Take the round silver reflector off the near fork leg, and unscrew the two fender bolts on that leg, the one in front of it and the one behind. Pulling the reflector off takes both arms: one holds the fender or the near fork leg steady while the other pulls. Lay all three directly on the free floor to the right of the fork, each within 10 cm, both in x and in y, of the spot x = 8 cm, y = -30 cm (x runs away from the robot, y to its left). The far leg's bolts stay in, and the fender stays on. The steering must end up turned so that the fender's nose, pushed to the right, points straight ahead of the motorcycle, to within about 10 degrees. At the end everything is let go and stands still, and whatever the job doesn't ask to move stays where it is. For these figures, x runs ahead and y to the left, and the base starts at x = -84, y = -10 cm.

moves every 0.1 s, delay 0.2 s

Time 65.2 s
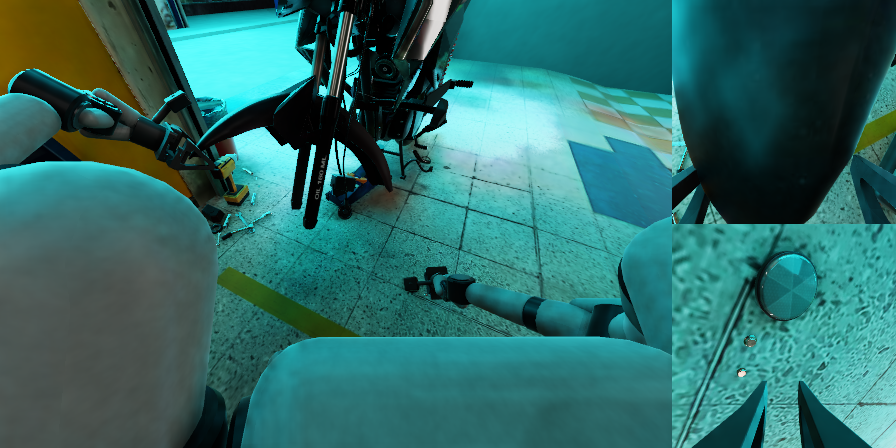C547 R585685353511591541496459591020e600579275 L422575377560573534560488421090e411531272

R507475499 L504497490
R506484498 L505497488498499500500
R504490497 L506497487498499501500
R504497496 L506496486
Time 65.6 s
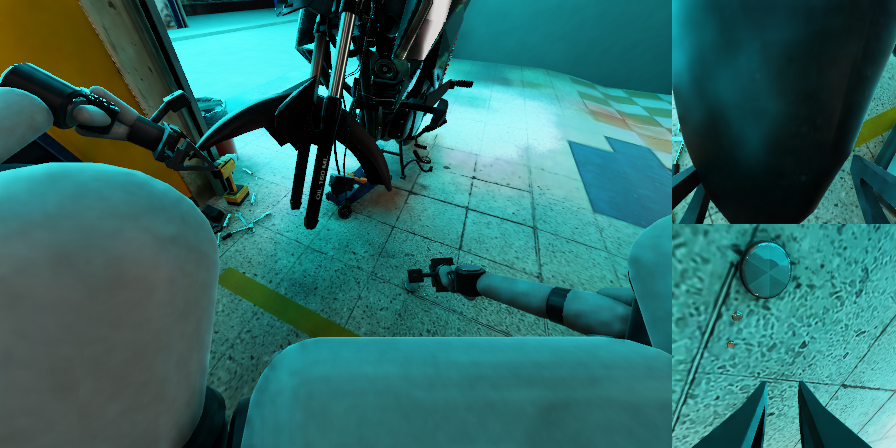C547 R586675354511590541496459591020e605573274 L424574374559574534561487422090e411528269

R503500496 L507496486497499500500
R503501497 L509496485497499500500
R503501497 L509495484497499501500
R503501497 L510495483497499501500
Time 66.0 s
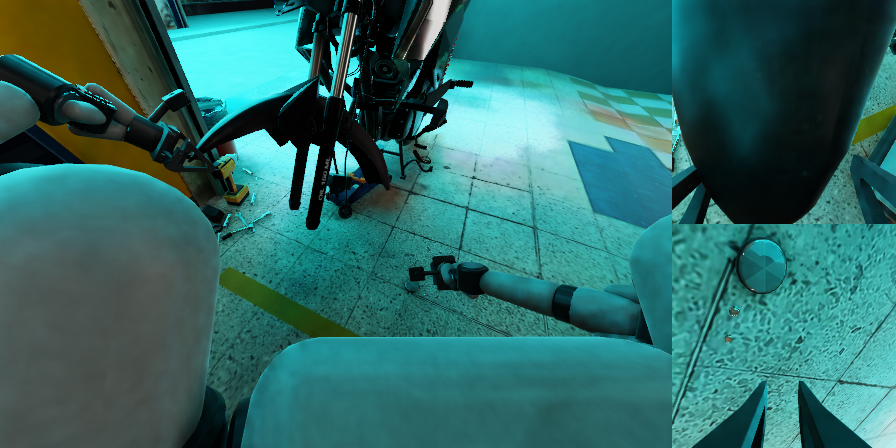C547 R586673354512590541496459591020e606571274 L426573369557575534563487424090e410523265

R503501497 L511495483497499501500
R502501498 L513495482496499500500
L514494481496499500500
L516495481496498500500
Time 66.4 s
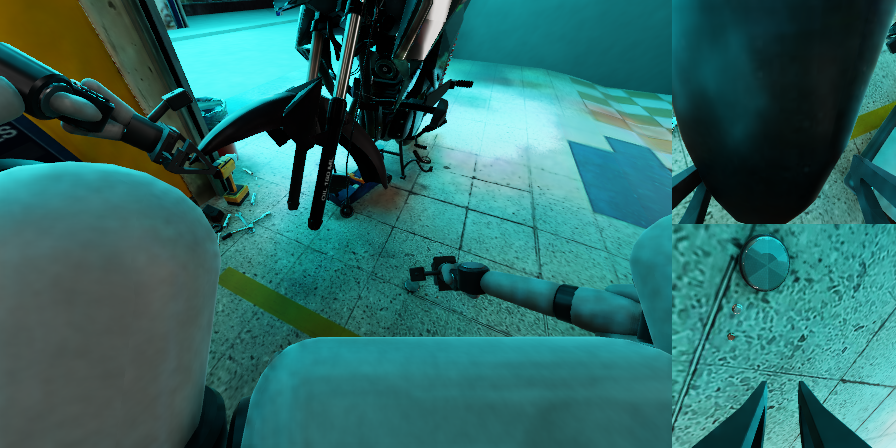C547 R586673353512591540497460591020e606571274 L429571364554577533565486426090e411517261

L517495480496498500500
L518495480496499500500
L519495480496499500500
L520496480496498500500
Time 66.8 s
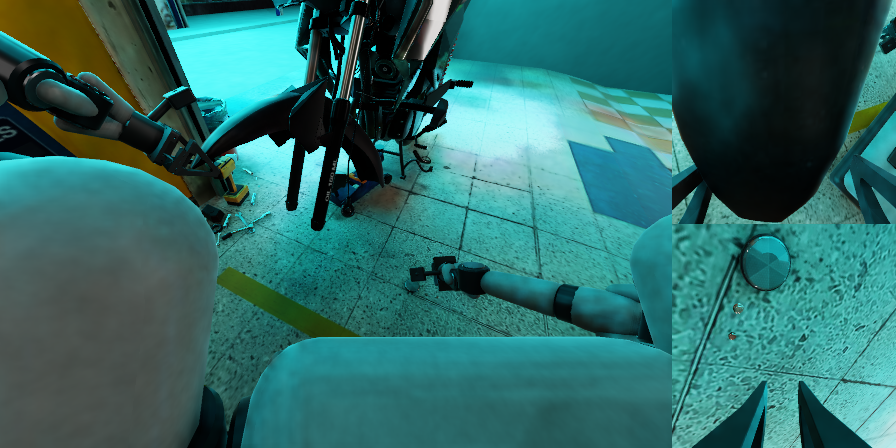C547 R586673353512591540497460592020e606571274 L434568357552579532569484429090e412511256

L522496480496498499500
L523496480496498499500
L522496480496498500500
L522497481496498500500
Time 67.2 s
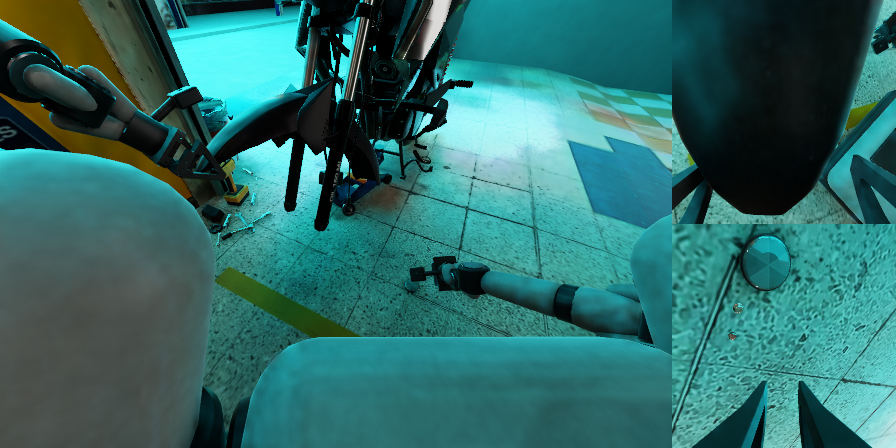C547 R586673353512591540497460592020e606571274 L440566350549581532572482433090e413506251

L523497482496497499500
L523498483496497499500
L524498483496498499500
L524499484497498499500
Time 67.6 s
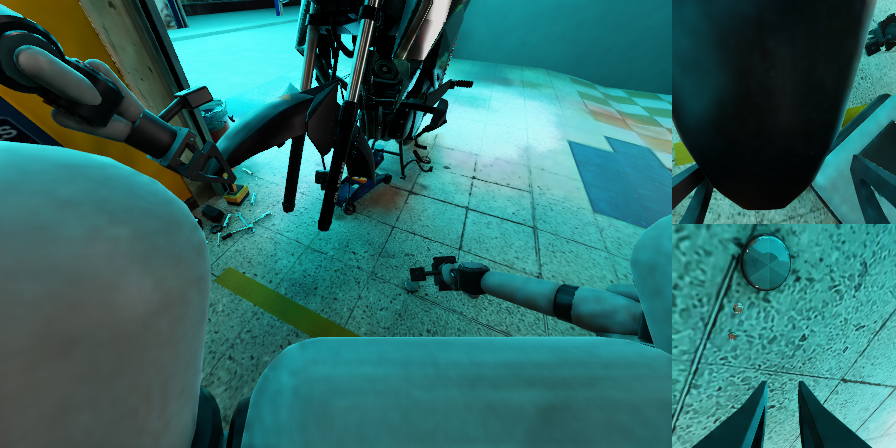C547 R586673353512591540497460592020e606571274 L447564344547583531576480439090e415503248

L523499485497498498500
L517500489497500498500
L514501491497500499500
L513501492
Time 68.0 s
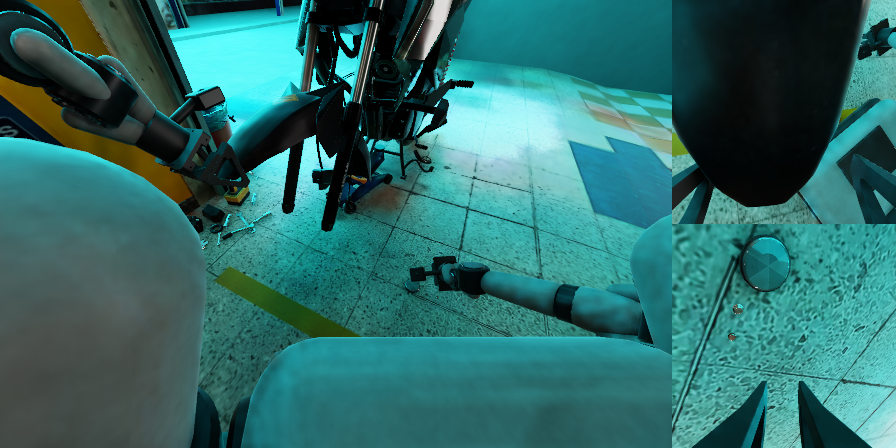C547 R586673353512591540497460592020e606571274 L453563340547583531578477442090e415502246

L515500492498500499500
L514500493
L513501494499500499500
L512501494
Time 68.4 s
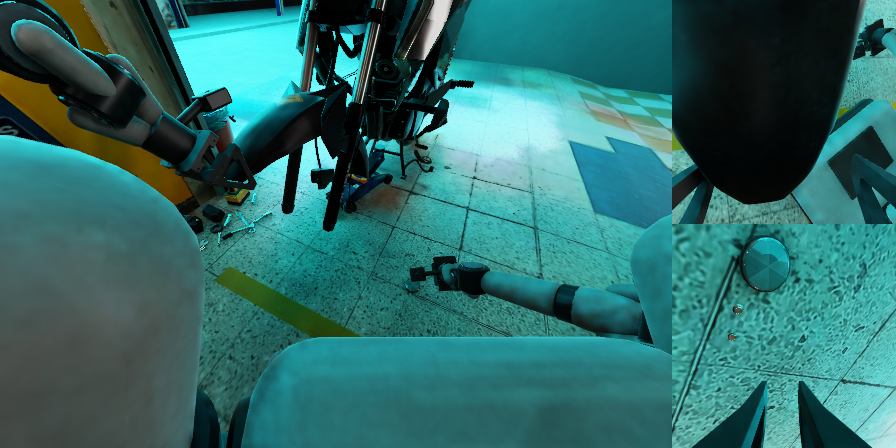C547 R586673353512591540497460592020e606571274 L456563337546584530580476444090e416502245

L511501495499500499500
L510501495
L509501496498500499500
L508501496
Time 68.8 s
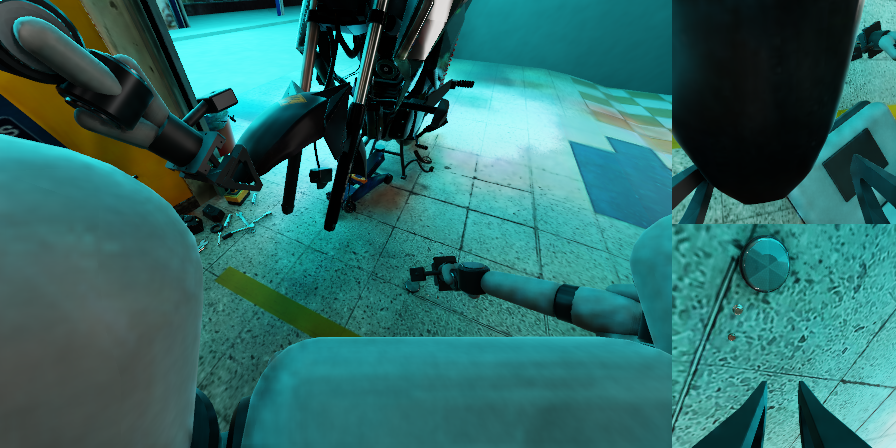C547 R586673353512591540497460592020e606571274 L459563336545584531581476446090e416502245

L506501497
L504501499
L504501499
L504501499
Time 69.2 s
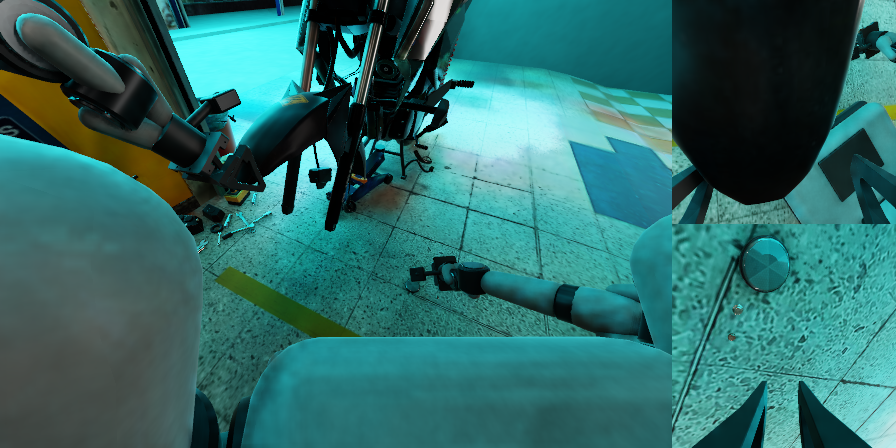C547 R586673353512591540497460592020e606571274 L460563336546584529581475446090e415502245

L504501498
L503501499
L502501499
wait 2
L497501502
L493501504
L488496502
L484489501
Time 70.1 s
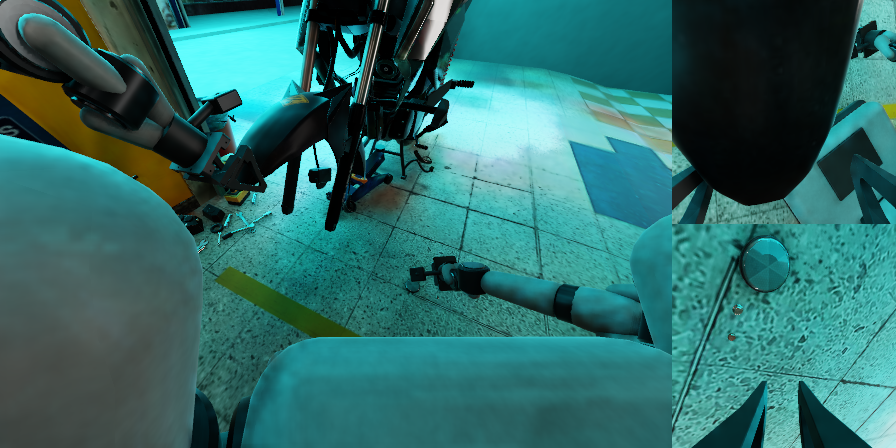C547 R586673353512591540497460592020e606571274 L461563335547584528580473446090e416502245

L477478497
L472469494
L471468494502498502500
L474471494502498502500
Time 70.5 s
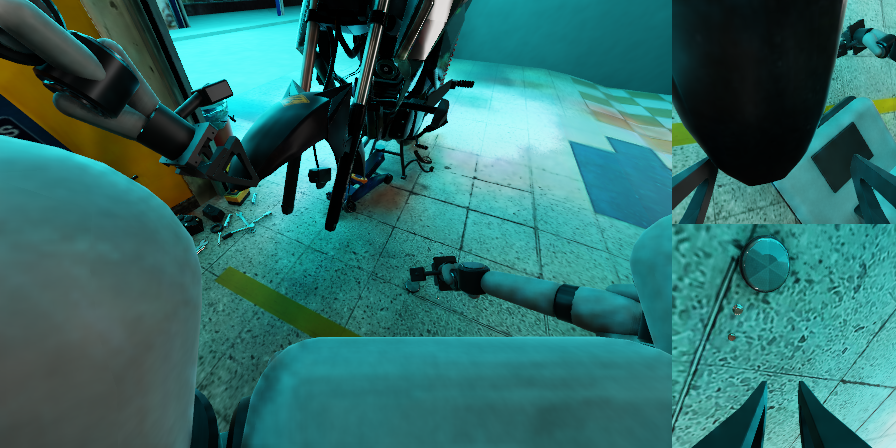C547 R586673353512591540497460592020e606571274 L457556333550583526578471444090e417500243

L482484497501498502500
L488494500501498502500
L492500501
L493500501
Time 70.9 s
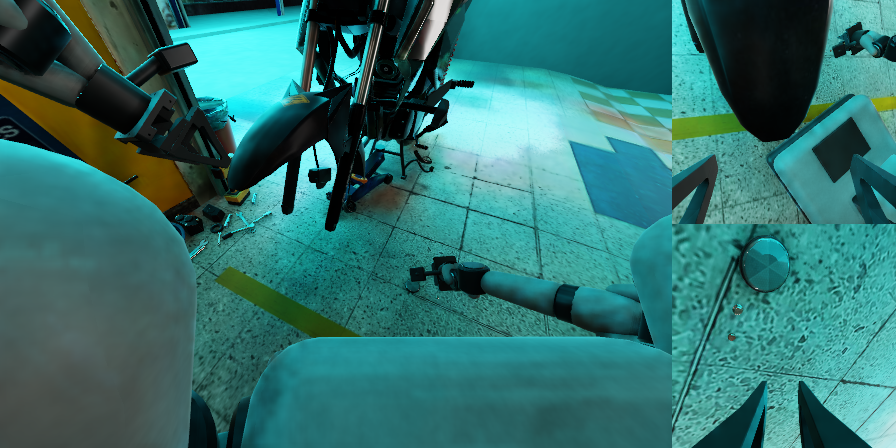C547 R586673353512591540497460592020e606571274 L452549332549583528578472445090e419497238

L493500501
L493501501
L495500501
L497500501
L498500501
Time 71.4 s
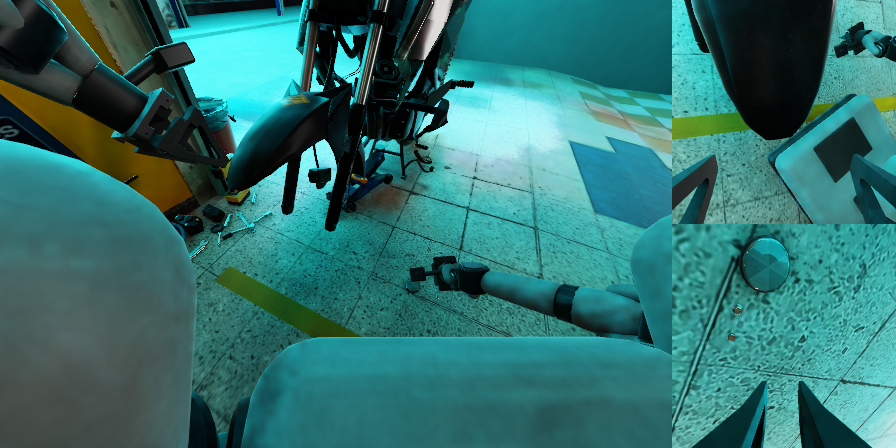C547 R586673353512591540497460592020e606571274 L451549332548583528579473445090e419497237

L498501500
hold
hold
hold
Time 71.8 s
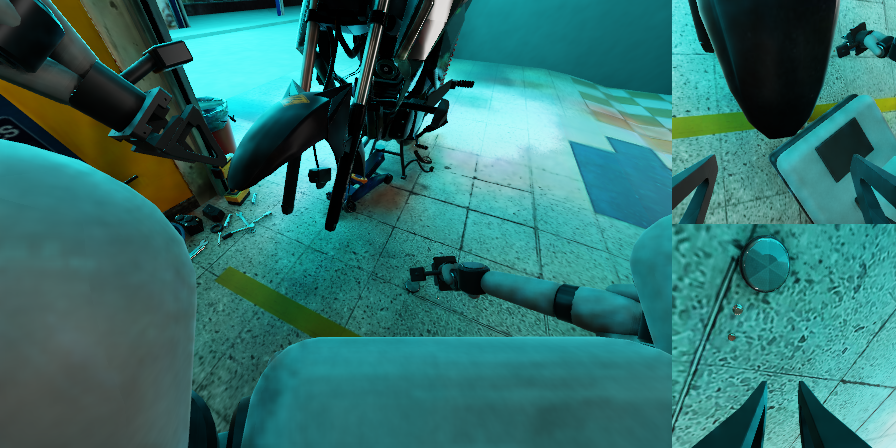C547 R586673353512591540497460592020e606571274 L450548332548583529579473445090e419497237

hold
hold
hold
hold
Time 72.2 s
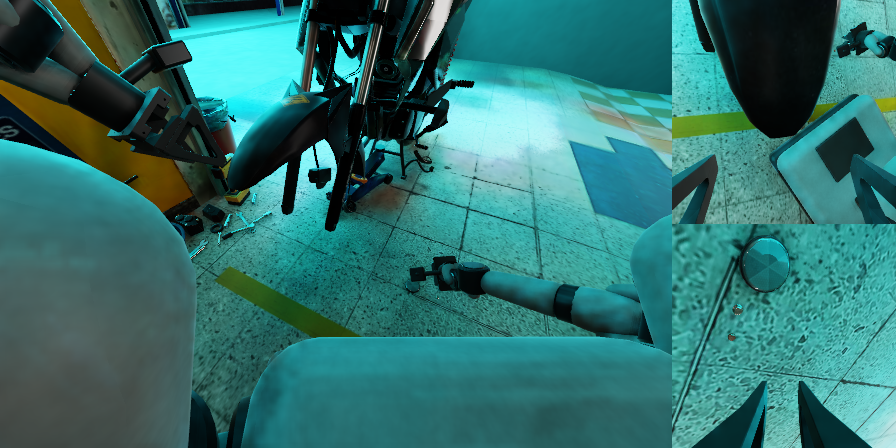C547 R586673353512591540497460592020e606571274 L450548332548583529579473445090e419497237

hold
hold
hold
hold
